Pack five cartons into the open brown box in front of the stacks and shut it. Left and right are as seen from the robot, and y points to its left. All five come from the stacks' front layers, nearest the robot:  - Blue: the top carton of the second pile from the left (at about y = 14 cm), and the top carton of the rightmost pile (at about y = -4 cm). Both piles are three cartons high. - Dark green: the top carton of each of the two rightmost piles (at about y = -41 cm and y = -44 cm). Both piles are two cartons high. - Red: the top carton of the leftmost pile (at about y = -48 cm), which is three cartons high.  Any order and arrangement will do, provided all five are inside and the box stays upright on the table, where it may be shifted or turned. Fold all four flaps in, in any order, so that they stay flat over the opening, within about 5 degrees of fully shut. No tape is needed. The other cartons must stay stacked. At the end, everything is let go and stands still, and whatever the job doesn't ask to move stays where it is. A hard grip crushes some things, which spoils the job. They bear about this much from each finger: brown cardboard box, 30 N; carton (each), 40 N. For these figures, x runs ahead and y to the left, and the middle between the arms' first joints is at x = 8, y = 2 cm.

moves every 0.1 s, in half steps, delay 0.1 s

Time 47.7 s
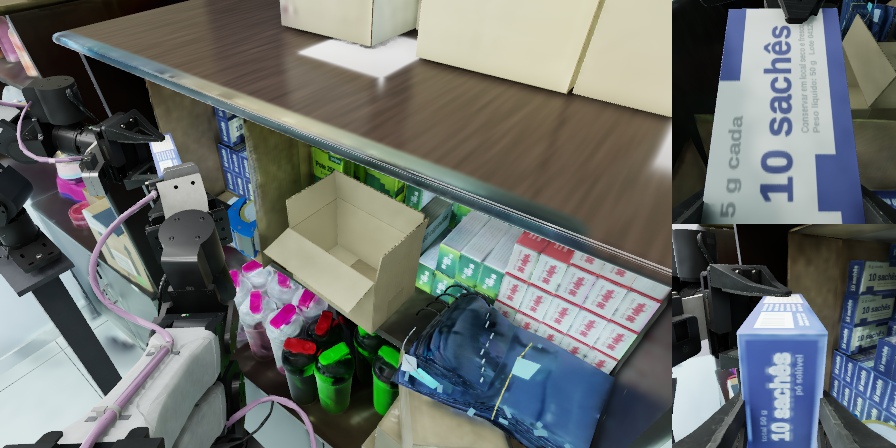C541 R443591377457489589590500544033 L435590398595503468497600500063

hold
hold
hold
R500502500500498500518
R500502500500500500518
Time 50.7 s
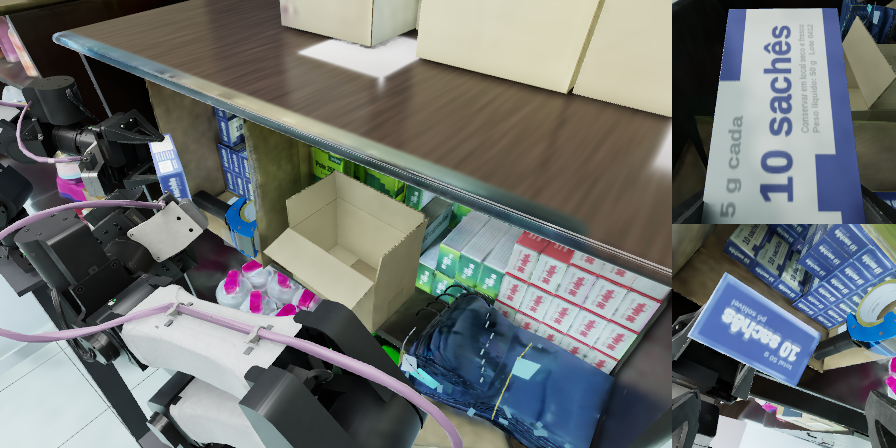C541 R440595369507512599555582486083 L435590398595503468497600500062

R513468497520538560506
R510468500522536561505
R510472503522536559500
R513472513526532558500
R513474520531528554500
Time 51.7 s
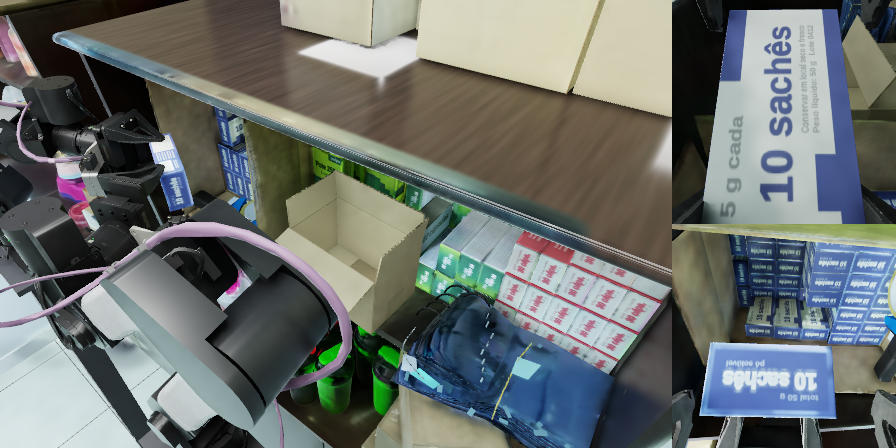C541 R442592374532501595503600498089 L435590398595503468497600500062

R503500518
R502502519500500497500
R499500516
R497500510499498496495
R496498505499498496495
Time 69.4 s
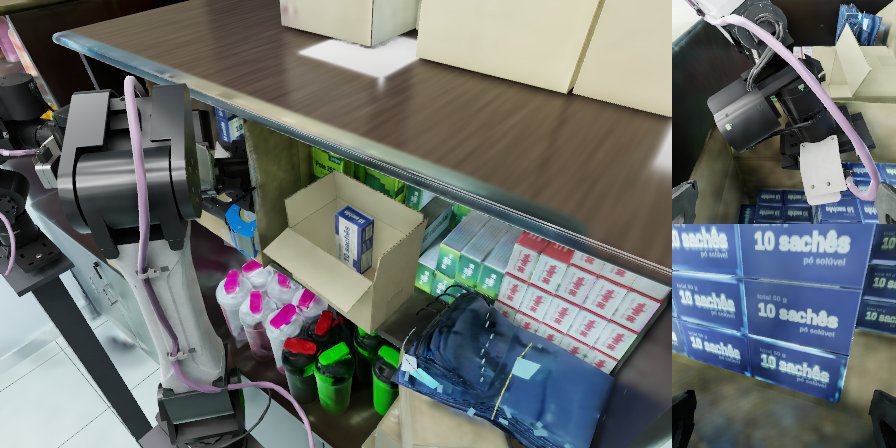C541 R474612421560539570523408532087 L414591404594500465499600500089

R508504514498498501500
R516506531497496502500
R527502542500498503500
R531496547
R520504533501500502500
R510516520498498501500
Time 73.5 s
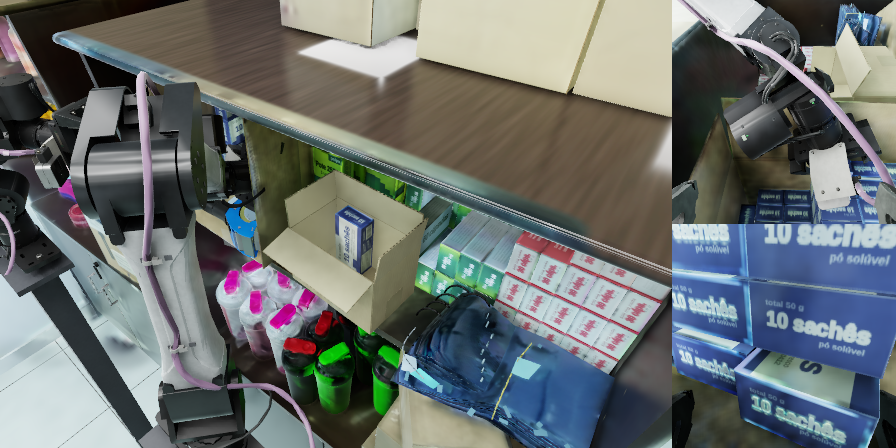C541 R477615424560540569522408533089 L414591404594500465499600500089

R493472500507500500500
R484470492510500500500
R477470483510502500500
R479472476510504500500
R487476473509506498500
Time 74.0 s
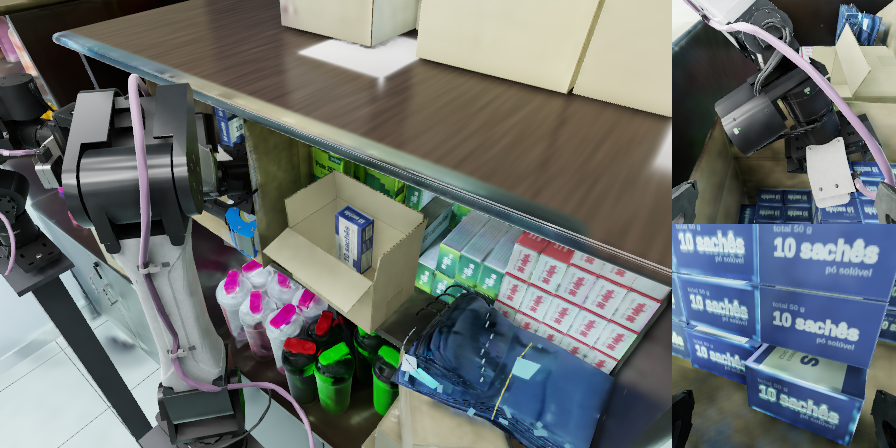C541 R473614421558540571522409534089 L414591404594500465499600500089

R493478475509508498500
R499478478509508498500
R503478488509508498500
R504480489509508498500
R502480489509508498500
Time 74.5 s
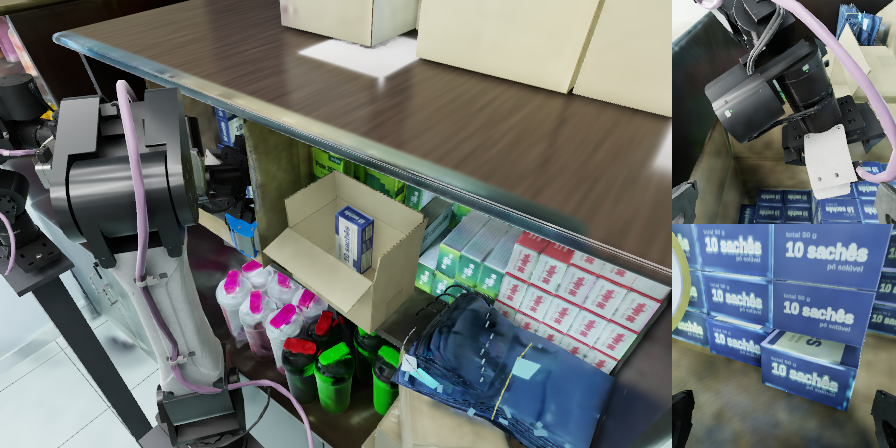C541 R470613417558540571522409534089 L414591404594500465499600500089

R500480487509508498500
R497478487509508498500
R503478490509508498500
R505480494509508498500
R510482497509508498500
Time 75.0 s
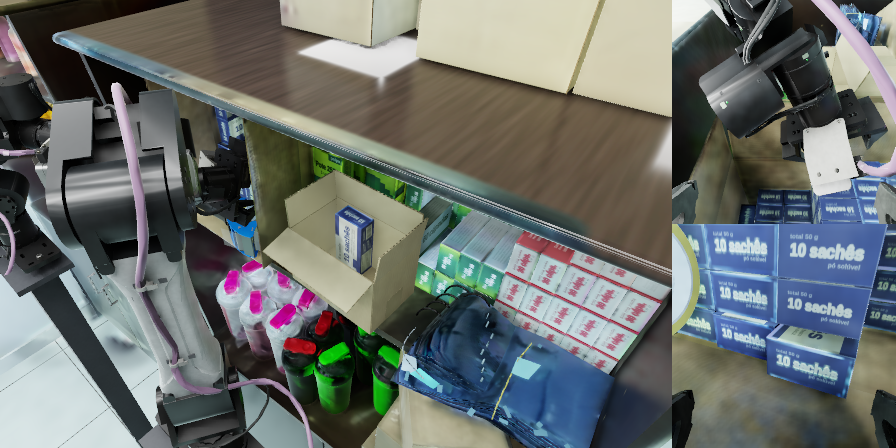C541 R468613415558540571522409534089 L414591404594500465499600500089

R510482500509506498500
R510482500509506498500
R508480501509506498500
R507480502509506498500
R505484504507504500500
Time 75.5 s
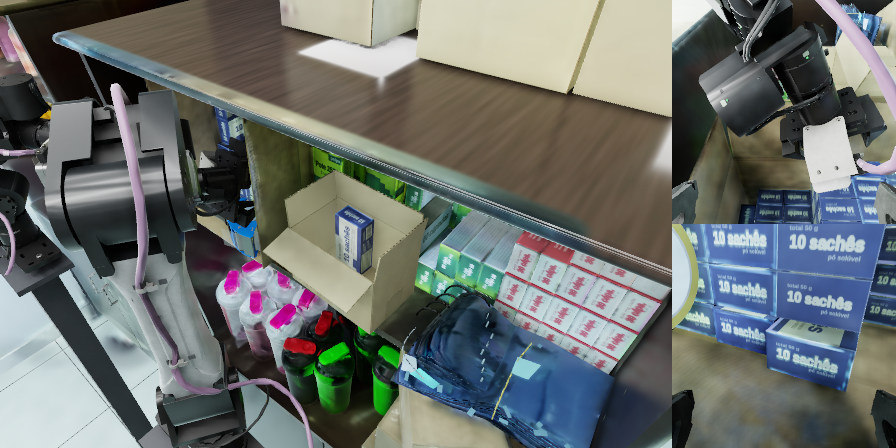C541 R468612414559539570522408533089 L414591404594500465499600500089

R504488505506502501500
R501490504
R501494504
R500496503
hold
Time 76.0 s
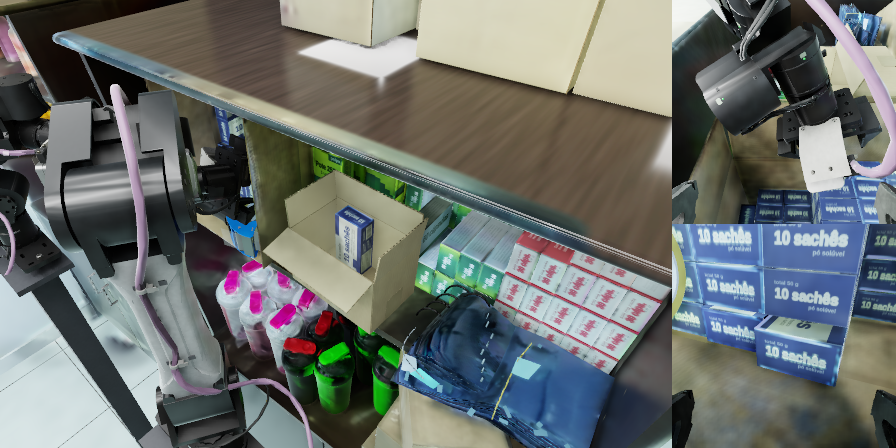C541 R469611414560538570522407531089 L414591404594500465499600500089

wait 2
R504500505524512525495
R506502508546524550495
R507504510566534570494
R510512507575540581494
R512520506577542587494
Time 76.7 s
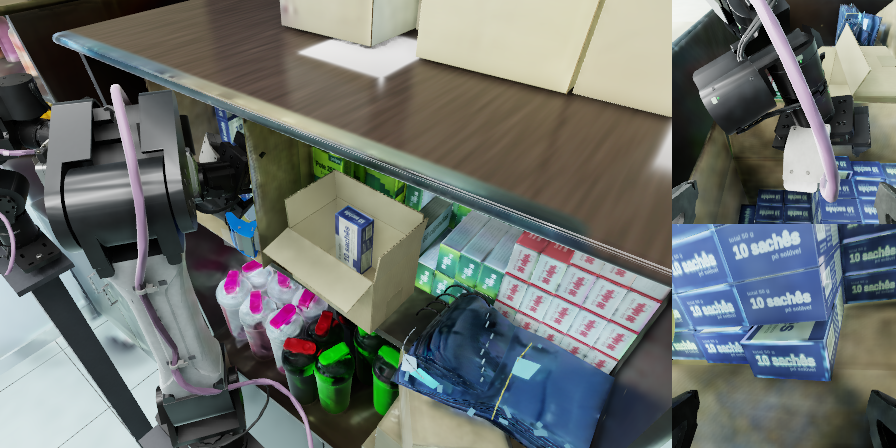C541 R469608416560535572544410506083 L414591404594500465499600500089

R514528505576544590494
R515532506576544590494
R515536506576544590494
R516536505576544590494
R517536502576546590494
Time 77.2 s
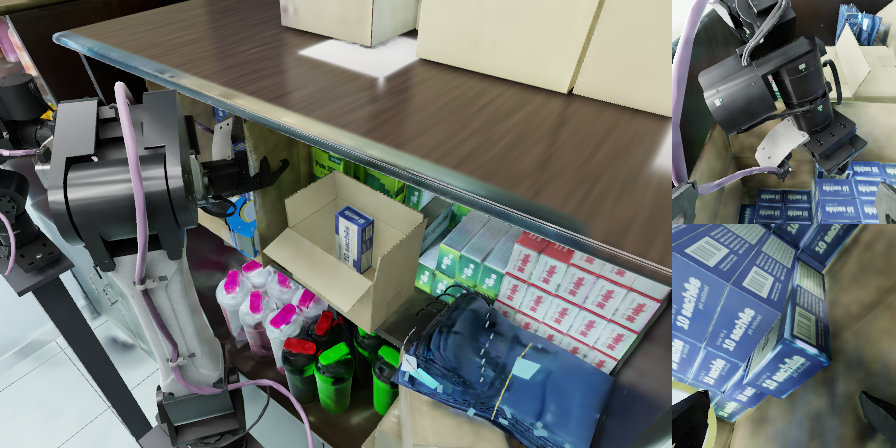C541 R471607417561531573577455454072 L414591404594500465499600500089

R514534499553534566494
R510532497530522540494
R508530497512512519494
R508528497500506507494
R506530495496504501494
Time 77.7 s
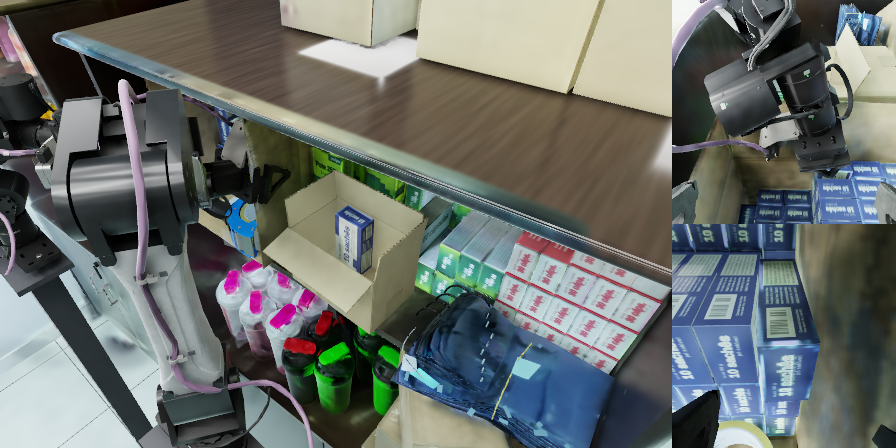C541 R473608417562530572576499435062 L414591404594500465499600500089

R506530495493502500494
R506528495493502498494
R505520496493500498494
R503510498496500498495
R500504500
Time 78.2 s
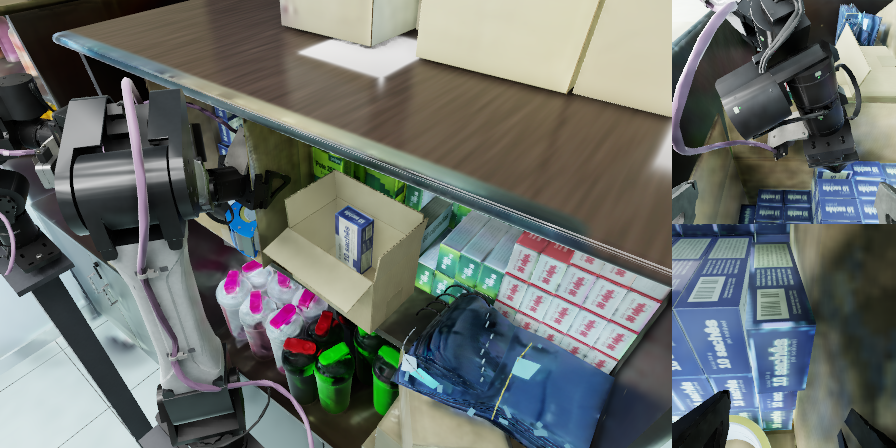C541 R474611417563532571575498434052 L414591404594500465499600500089

R499500498
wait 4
R508502511499496498500
R515504519499492498500
R515506519500490500500
R505506516498490501500
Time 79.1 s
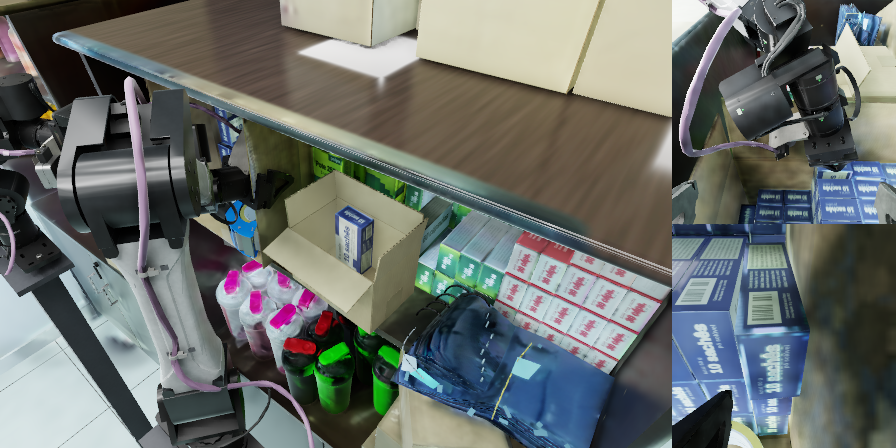C541 R476612418564532570575498433050 L414591404594500465499600500089

R494504512498490501500
R494502515501492502500
R499502518501494502500
R503502520
R504500522
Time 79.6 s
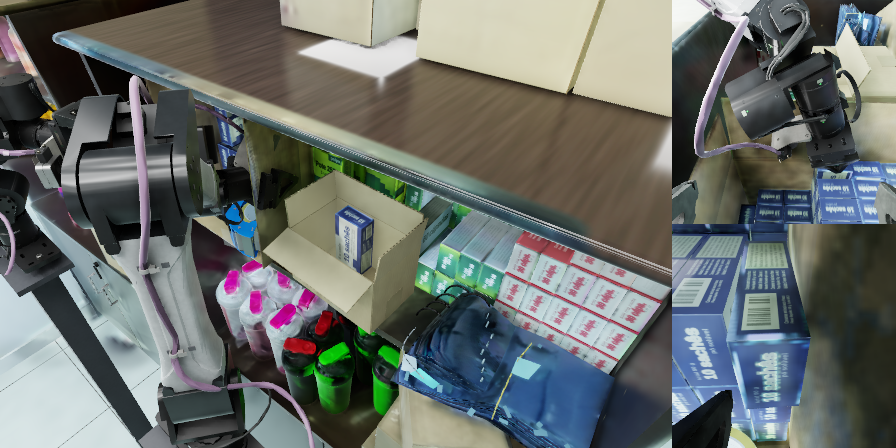C541 R478613419562532571576497435050 L414591404594500465499600500089

R502494526501494502500
R502488529503494500500
R501484532504494502500
R503484533504494502500
R501484527504494502500
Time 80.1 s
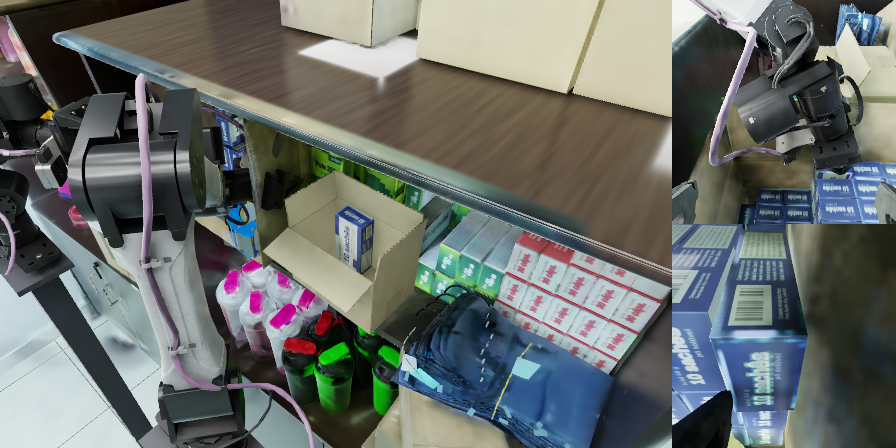C541 R480614420562533571576496435050 L414591404594500465499600500089

R497486522504494502500
R495486519504494502495
R495486519504496502495
R493486518504496502494
R493486518504496502494
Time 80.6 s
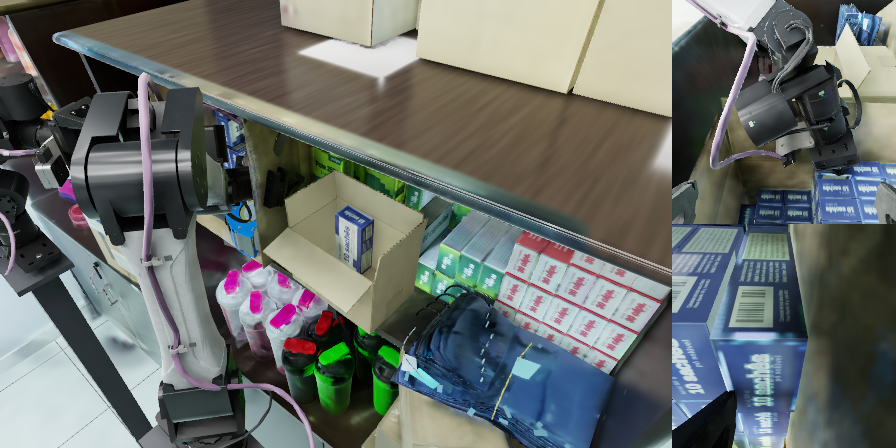C541 R480614422562533571576496436045 L414591404594500465499600500089

R495488514504496502494
R497494510503498500494
R498498504501498502494
R500498503500500500494
R500498500500500500494
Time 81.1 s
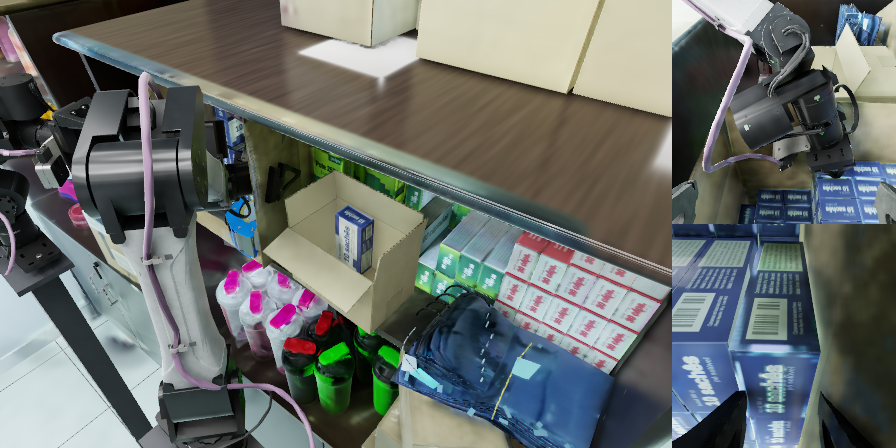C541 R479613424560533573578498437035 L414591404594500465499600500089

R502498499500500500494
R502500499500500500494
R502500499500500500494
R500500497500500500494
R499500498500500500494
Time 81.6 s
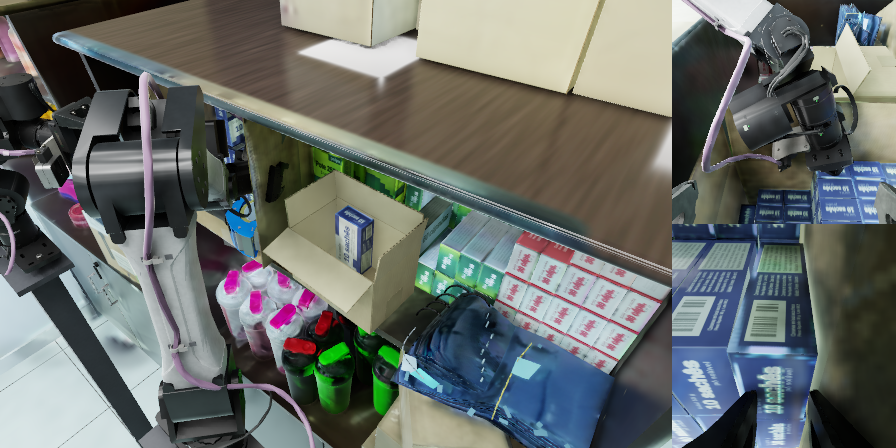C541 R479612424560532573577498437024 L414591404594500465499600500089

R499500498500500500494
R499500498500500500494
R499500498500500500494
R499500498500500500494
R499500498500500500495
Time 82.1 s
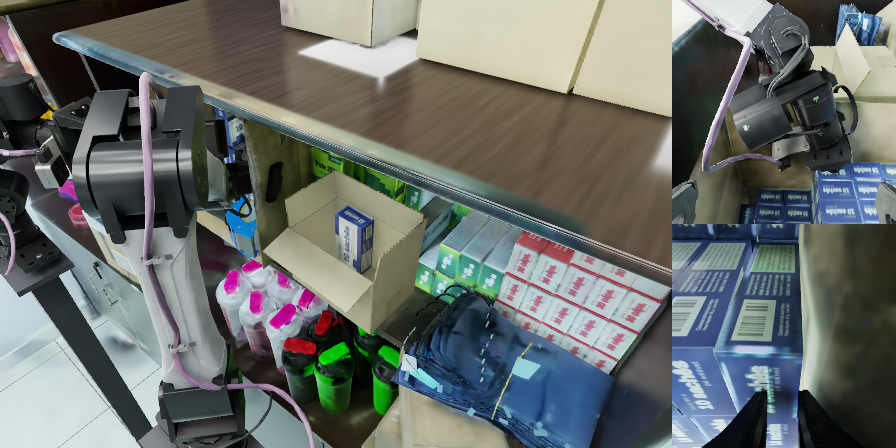C541 R480612424561532573577498437014 L414591404594500465499600500089

R499500498500500500495
R497500500500500500495
R497500500500500500495
hold
hold
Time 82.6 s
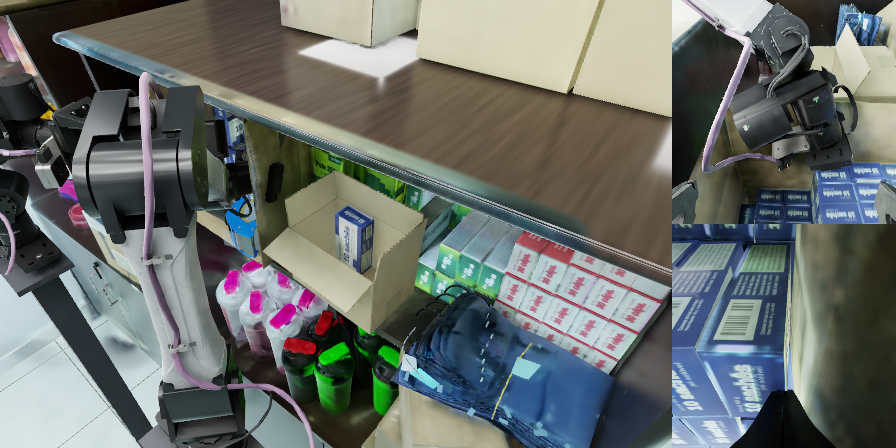C541 R480612424561532572577497436000 L414591404594500465499600500089

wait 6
R495502494500500500511
R489502488500500500511
R484500492500502500526
R479500496500504500519
R485498497500508500510
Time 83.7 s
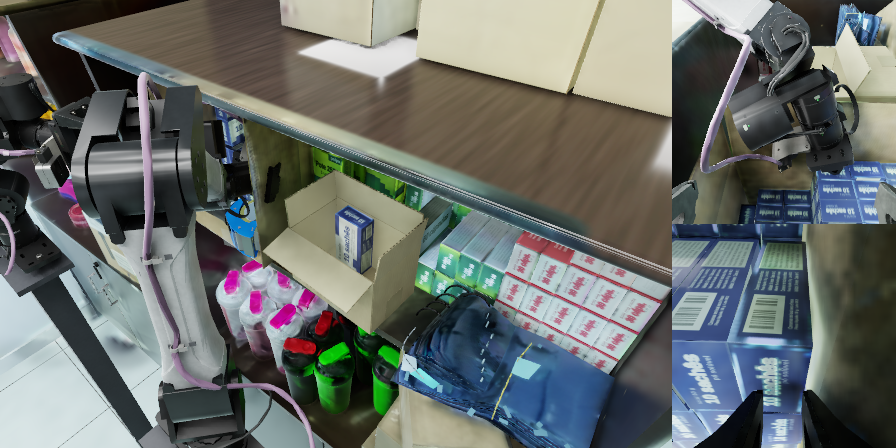C541 R478613424560532573578497437024 L414591404594500465499600500089

R491494502500510500518
R494492505502512499518
R493496508502514499510
R497506502499512498500
R500510497496510498500
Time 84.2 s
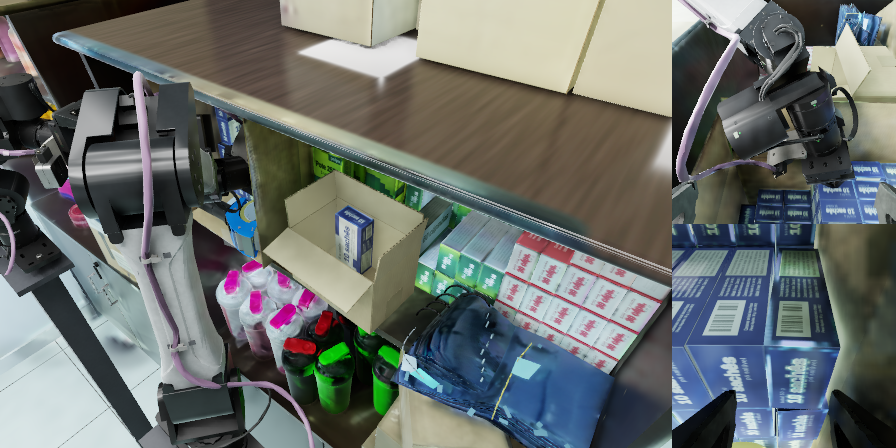C541 R475611425561532572577499436046 L414591404594500465499600500089

R505508494498508497500
R506504495499508498500
R505504496499506498500
R503504498499506498500
R503502498
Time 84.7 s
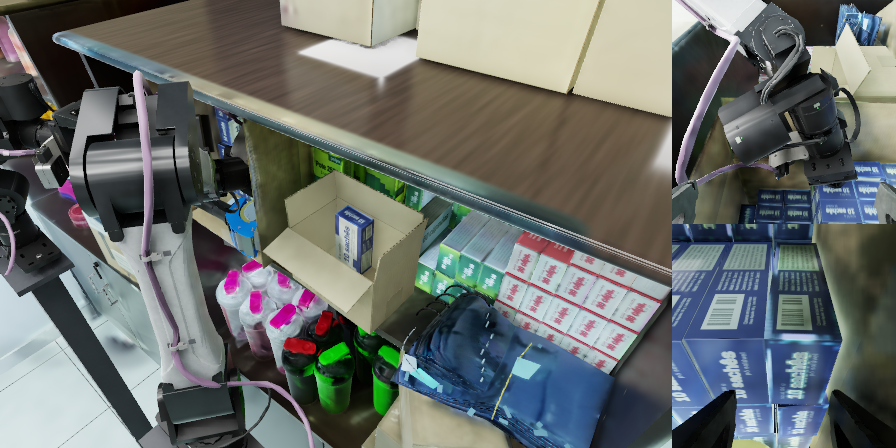C541 R475612425563533571575498434046 L414591404594500465499600500089

hold
hold
hold
hold
hold
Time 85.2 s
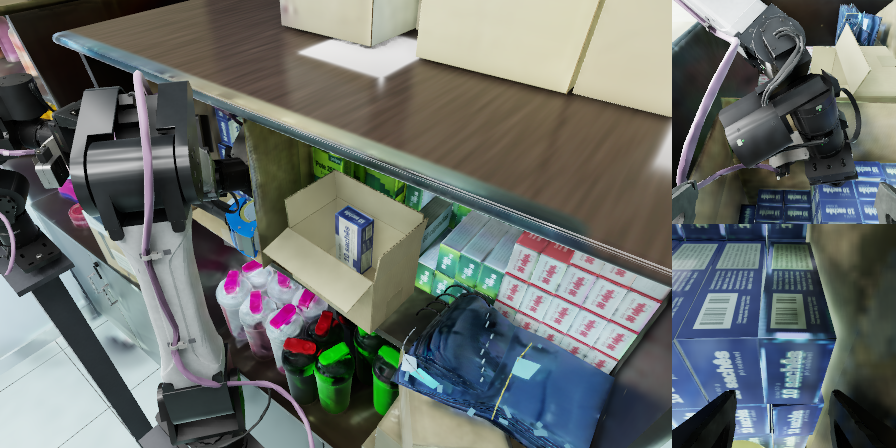C541 R475612424564532569574497433046 L414591404594500465499600500089

R504502502
R508502504
R512502503500500500495
R515502503500500500495
R511500504
R511500504
R506498505
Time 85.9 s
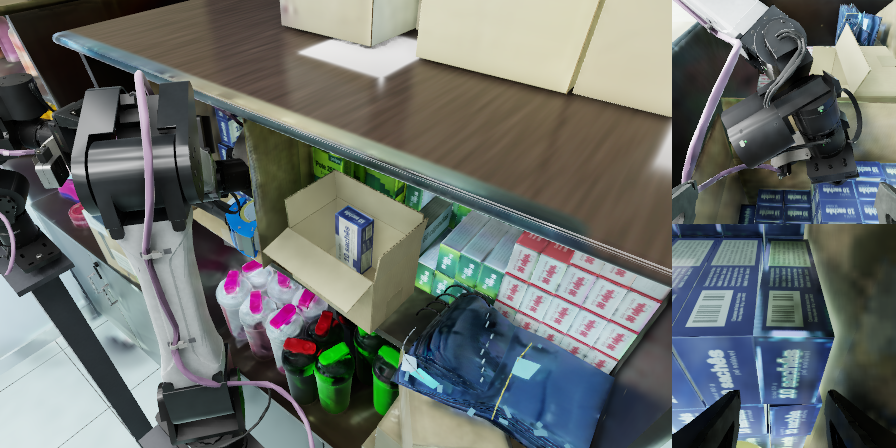C541 R476612424565533569573497432042 L414591404594500465499600500089

R506498505
R506498505
R506498505
R504498505
R501498504
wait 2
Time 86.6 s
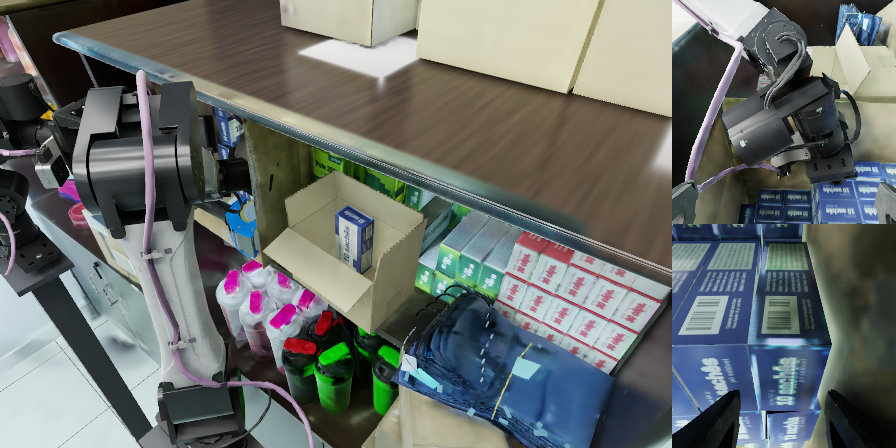C541 R477612425564533569574498432042 L414591404594500465499600500089

hold
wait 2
R504502502
R506500505
R509500508
R508498511
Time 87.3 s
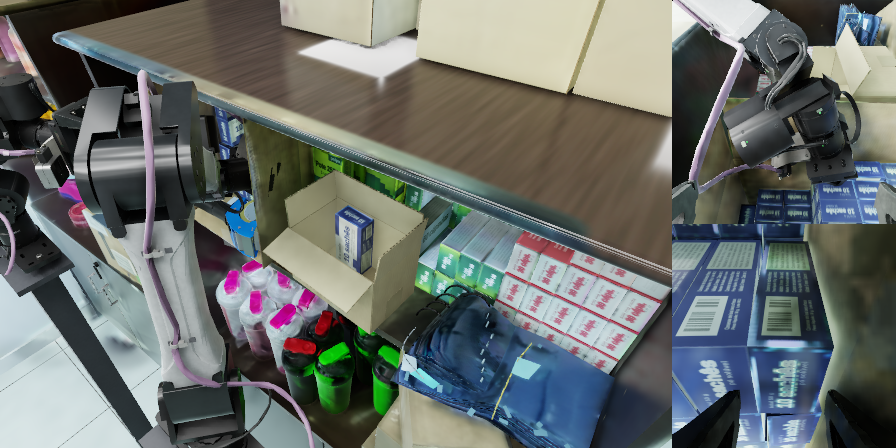C541 R477613425564533569574497433042 L414591404594500465499600500089

R508496514
R508496514
R507496510
R505496504
R504496502503500500495
